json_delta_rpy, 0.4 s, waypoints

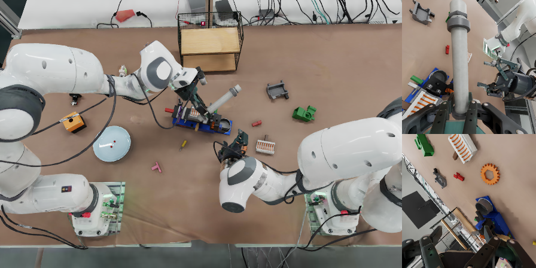R 244 -83 164, 82 -10 -56, -38 64 -67, 83. L 331 21 209, -40 -58 -71, -79 -18 59, 28. Camera -57 34 1055, 33 2 -94, -1 -100 -2

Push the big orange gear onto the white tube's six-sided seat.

{"right": {"position": {"x": -9.0, "y": -23.4, "z": -25.7}, "rotation": {"roll": 17.3, "pitch": 16.7, "yaw": -15.7}}, "left": {"position": {"x": -0.1, "y": 0.1, "z": 0.0}, "grip": 0.00}}
